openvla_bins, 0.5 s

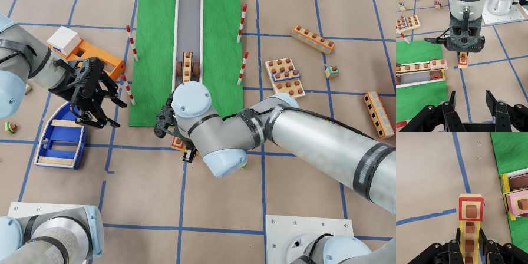R -10 47 876, 0 36 93, 28 -89 35, 32. L -197 -43 746, 54 44 72, -22 90 -38, 55. Camera 900, 1 -39 -92

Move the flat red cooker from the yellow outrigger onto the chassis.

126 133 133 121 132 121 0 128 127 128 128 128 128 161
